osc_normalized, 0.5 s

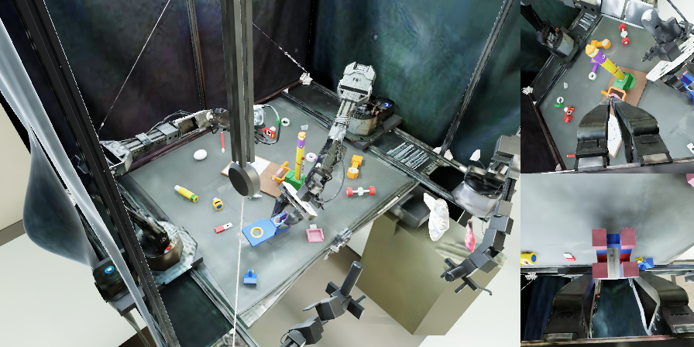R -159 138 63, 14 67 -73, -99 17 -4, 36. L -22 75 282, -24 -76 -60, -67 58 -47, 0. Camera -682 661 1017, 54 -46 -71, -66 -75 0

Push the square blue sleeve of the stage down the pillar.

[-0.038, -0.181, 0.356, -0.019, -0.055, -0.277, 1.00, 0.001, -0.003, 0.005, 0.000, 0.000, 0.000, 1.00]
